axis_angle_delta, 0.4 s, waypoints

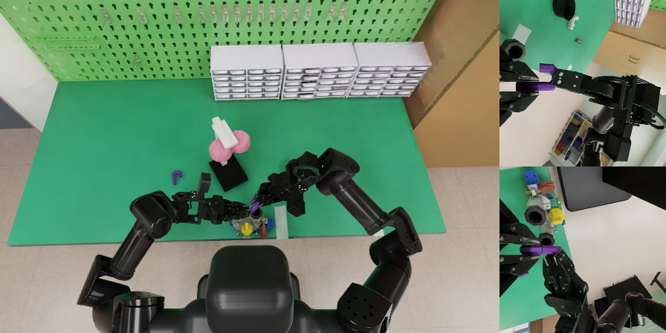R 380 -33 293, -22 68 -70, 23 73 65, 14. L 349 11 278, 3 -96 -26, -86 -16 48, 13. Camera 28 -7 1248, 45 0 -89, 0 -100 0

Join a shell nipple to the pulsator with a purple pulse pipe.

right rotation: 0.77 0.56 -0.31 0.1; gripper: 0.1
left position: 0.0 0.0 0.0; rotation: -0.64 -0.16 0.75 0.5; gripper: 2.8
